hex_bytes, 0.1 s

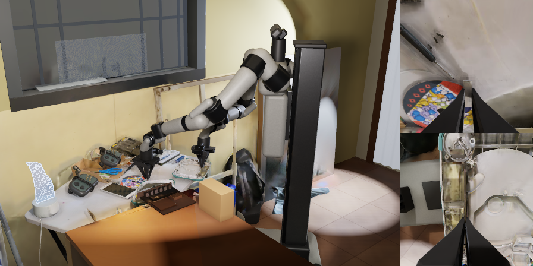R 12 830 1831, -5 98 -20, -97 0 23, 2. L -233 841 1741, -1 100 1, 90 1 -44, 9. Camera 856, 0 34 94, 100 0 0

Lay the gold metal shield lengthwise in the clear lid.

81A7FB7A9800800800FFF8077FD7B8800800800FFF
